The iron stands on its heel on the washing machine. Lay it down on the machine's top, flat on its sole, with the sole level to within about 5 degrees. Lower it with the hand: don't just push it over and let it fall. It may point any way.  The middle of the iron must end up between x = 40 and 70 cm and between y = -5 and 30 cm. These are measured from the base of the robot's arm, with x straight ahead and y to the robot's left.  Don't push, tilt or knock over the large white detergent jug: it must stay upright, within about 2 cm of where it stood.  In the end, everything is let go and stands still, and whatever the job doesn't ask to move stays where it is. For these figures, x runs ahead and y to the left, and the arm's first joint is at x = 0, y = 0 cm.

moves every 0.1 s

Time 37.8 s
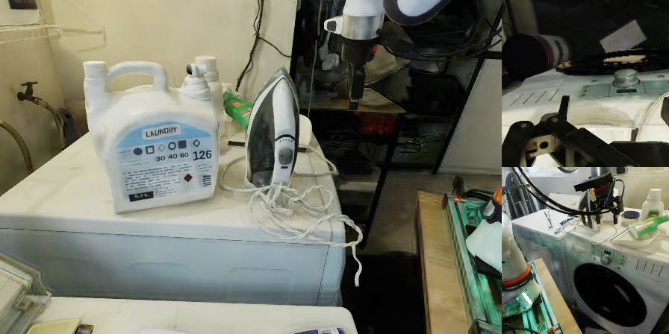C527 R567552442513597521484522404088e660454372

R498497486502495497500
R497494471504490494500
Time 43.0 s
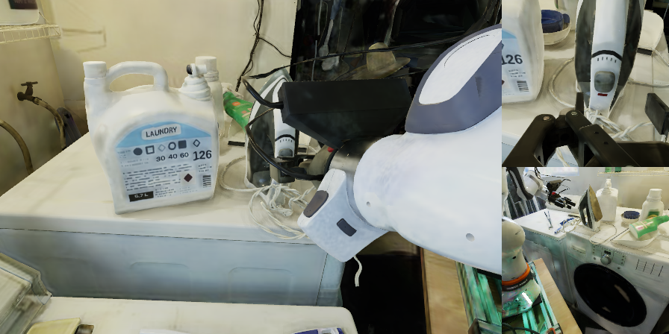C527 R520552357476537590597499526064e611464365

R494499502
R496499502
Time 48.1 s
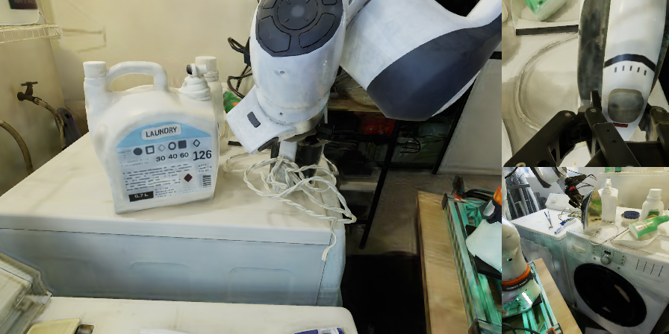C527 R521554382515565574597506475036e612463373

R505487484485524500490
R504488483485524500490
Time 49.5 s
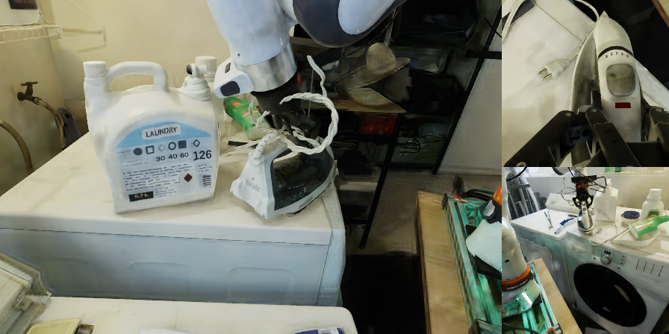C527 R525558383539585536564503423035e610463380

R497488494
R497488494
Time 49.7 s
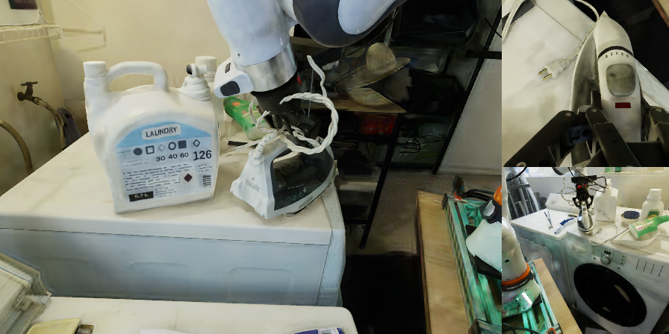C527 R525558383539585536564503423035e610463380

R499487494497503503490
R501487495495509504490
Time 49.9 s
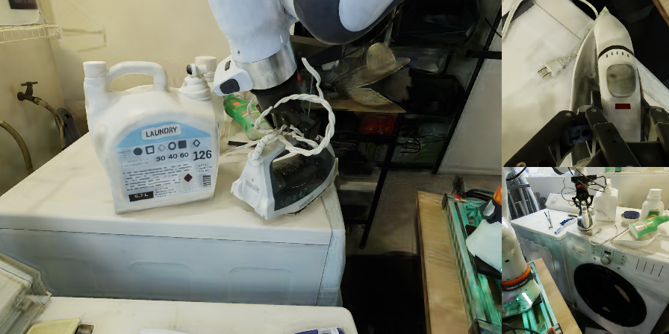C527 R525557382538586534562503422035e611463380

R504489497494514506490
R505493501493517507490
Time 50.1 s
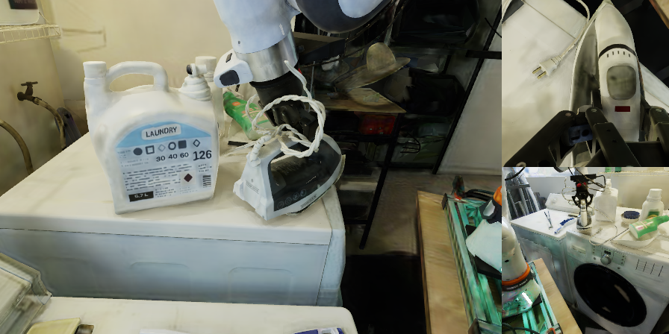C527 R525556381538587530558502419035e612463380

R506499504494518507490
R508503504495517507490
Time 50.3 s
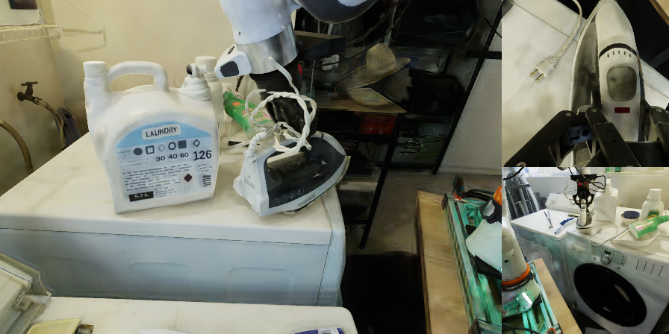C527 R525556381537590522549501413035e614461380

R509505503496513505490
R508506501497508505490
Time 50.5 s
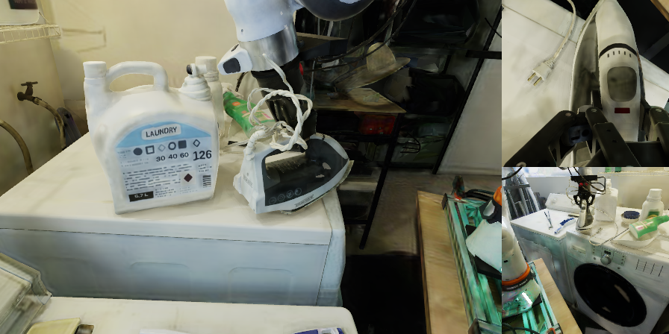C527 R526556382536592517543500410035e616461380

R506508500498504505490
R505510500498502505490
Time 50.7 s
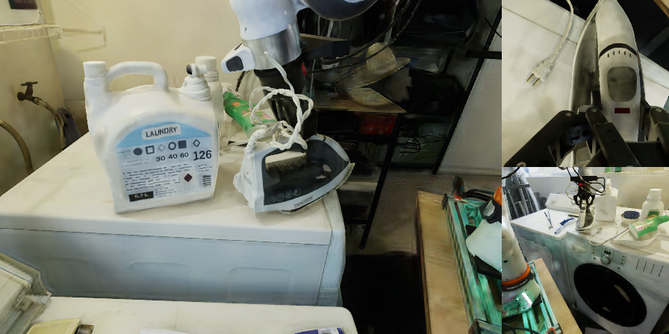C527 R526557382534593516541501409035e617460380

R504511500498501504490
R504510500498501503490
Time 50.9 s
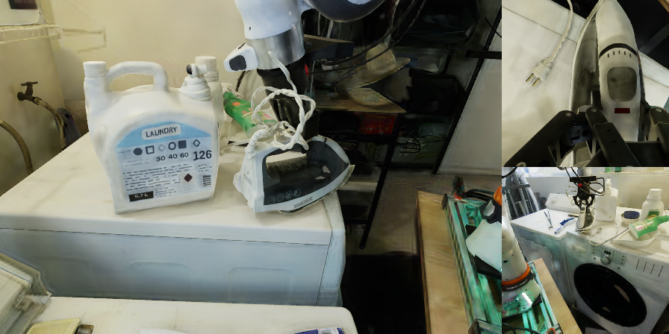C527 R526557382533593516541501409035e619459380

R503509500
R502509500
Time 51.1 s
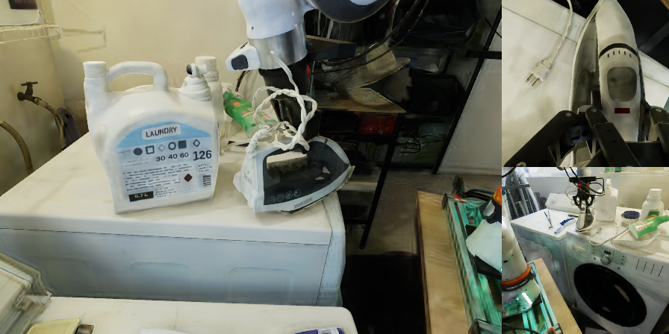C527 R527557382532594516541502409035e620459379

R501508500
R501508500
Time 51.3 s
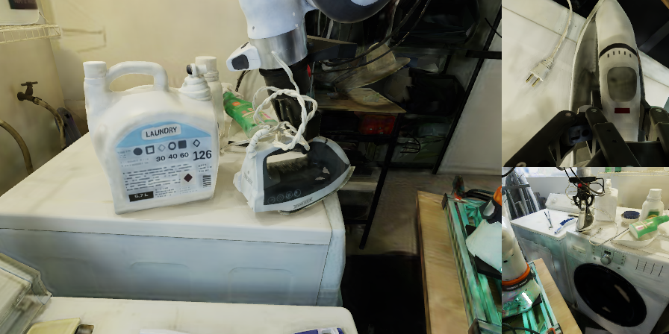C527 R527557382531594515540502409035e620459379

R501508500
R501508500
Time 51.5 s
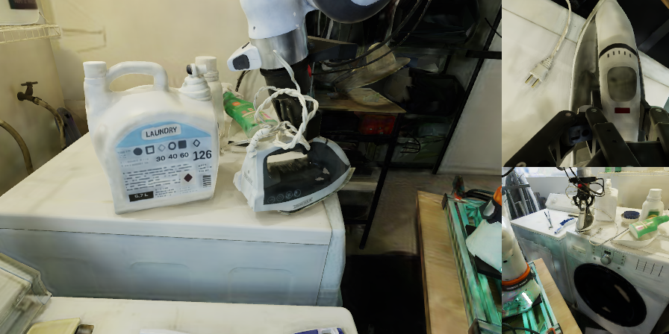C527 R527557382531594515540501408035e621459379

R500507499
R499507499
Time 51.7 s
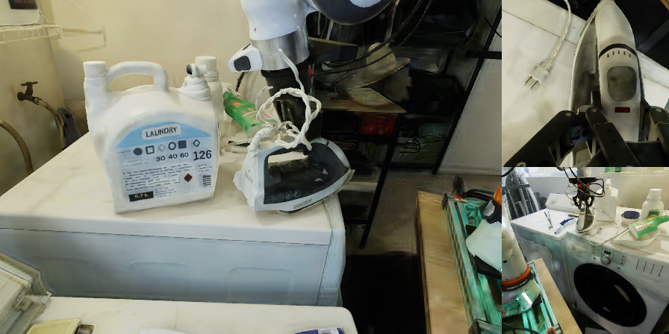C527 R528558382532594515540501408035e621459379

R498505499
R497504498
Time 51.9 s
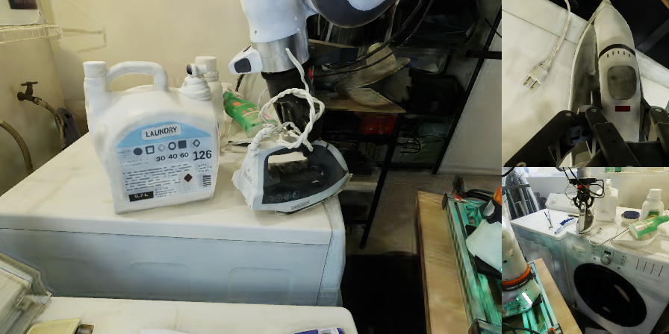C527 R528559382531594515540501408035e621459379

R497502499
R497500499
